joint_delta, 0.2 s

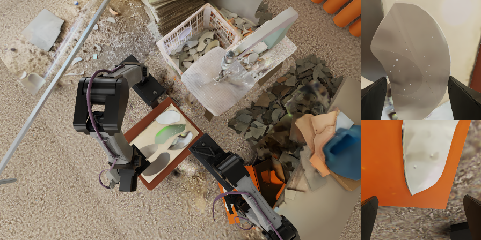R joints -95 189 84 19 2 20, -15 -488 -409, -4 -7 -100, -91 42 1, 87. L joints -135 125 60 -20 10 45, -232 3 -95, -19 6 -98, 0 100 6, 61. Camera -91 -108 747, 12 13 -98, 74 -68 0

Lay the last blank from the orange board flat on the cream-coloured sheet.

R486539547497506526501 L481541518520480507459
